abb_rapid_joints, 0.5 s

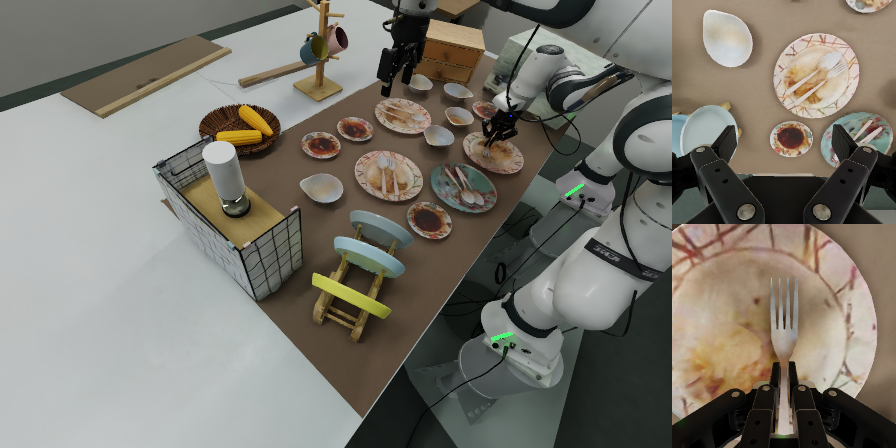R joints 18 -6 14 -146 3 140 -82, 374 -141 37, 1 0 -100, 93 37 1, 11. L joints -3 8 -4 -80 1 83 -6, 574 353 340, -8 2 -100, 1 -100 -2, 88. Camera 263 988 723, 31 -50 -81, -74 -66 11
T_ROB_R: MoveAbsJ [17.9,-5.7,13.6,-146.0,2.7,139.7,-81.7], vmax, fine, tool0;
T_ROB_R: g_MoveTo 11.1;
T_ROB_L: MoveAbsJ [-3.2,8.3,-3.8,-79.8,1.5,83.1,-5.6], vmax, fine, tool0;
T_ROB_L: g_MoveTo 87.6;

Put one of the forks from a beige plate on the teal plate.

T_ROB_R: MoveAbsJ [22.2,1.0,20.8,-129.5,0.4,129.4,-77.8], vmax, fine, tool0;
T_ROB_R: g_MoveTo 0.0;
